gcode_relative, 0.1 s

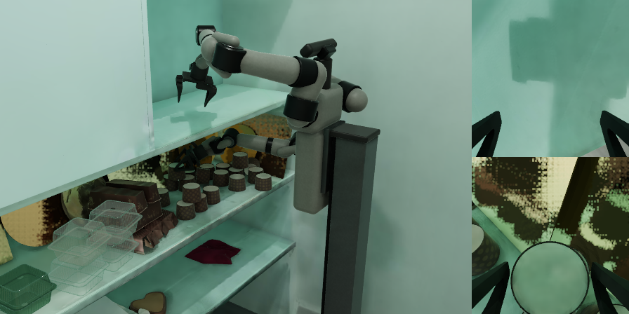R 601 21 106, 64 60 -48, 69 -73 0, 74. L 395 151 430, 29 2 -96, -66 -72 -22, 89. Camera -742 1469 858, 55 -76 -34, -81 -59 0

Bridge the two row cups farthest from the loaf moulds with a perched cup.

T1 G91 G1 X0.1 Y0.2 Z0.3 A0.0 B0.0 C0.0 S75.0
